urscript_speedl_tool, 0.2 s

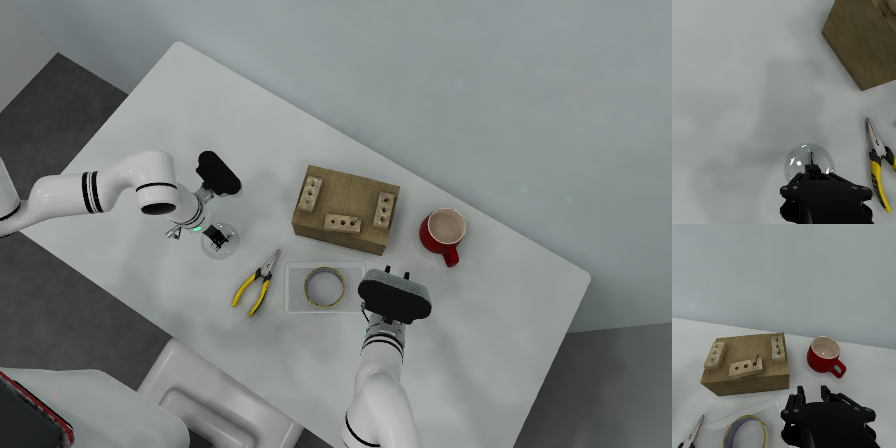R 114 805 140, 21 74 63, 95 1 -32, 29. L -248 946 254, 4 100 4, 67 0 -74, 4. Camera 986, 1 96 28, 100 -1 0

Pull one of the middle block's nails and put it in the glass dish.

speedl(in_tool([0.000, 0.000, 0.000, 0.00, 0.00, 0.00]), a=5) # right
rq_move(136) # right
speedl(in_tool([0.002, 0.004, 0.001, 0.01, -0.02, -0.01]), a=5) # left
rq_move(255) # left
